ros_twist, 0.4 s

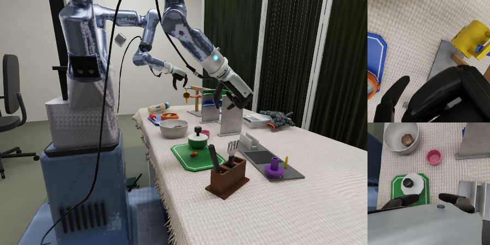R 403 -211 154, -18 49 -85, 98 2 -19, 32, tips -11 71 132, -10 125 138, -16 85 83, -34 84 78, -53 89 76. L 407 348 164, 22 0 -97, 87 46 20, 52, tips 21 59 129, 23 131 136, 23 85 77, 39 86 69, 57 92 62. Camera 102 -782 286, 27 92 -28, 96 -28 0

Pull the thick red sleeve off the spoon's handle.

right_twist: {linear: {x: -0.035, y: 0.145, z: 0.019}, angular: {x: -0.07, y: 0.11, z: 0.05}}
right_gripper: {position: 0.031}
right_thumb: {thumb_x: 0.000, thumb_y: 0.000, thumb_z: 0.000}
right_index: {index_x: 0.000, index_y: 0.000, index_z: 0.000}
right_middle: {middle_x: 0.000, middle_y: 0.000, middle_z: 0.000}
right_ring: {ring_x: 0.000, ring_y: 0.000, ring_z: 0.000}
right_little: {little_x: 0.000, little_y: 0.000, little_z: 0.000}
left_twist: {linear: {x: -0.080, y: 0.022, z: -0.045}, angular: {x: -0.42, y: 0.18, z: -0.09}}
left_gripper: {position: 0.051}
left_thumb: {thumb_x: 0.000, thumb_y: 0.000, thumb_z: 0.000}
left_index: {index_x: 0.000, index_y: 0.000, index_z: 0.000}
left_middle: {middle_x: 0.000, middle_y: 0.000, middle_z: 0.000}
left_ring: {ring_x: 0.000, ring_y: 0.000, ring_z: 0.000}
left_little: {little_x: 0.000, little_y: 0.000, little_z: 0.000}
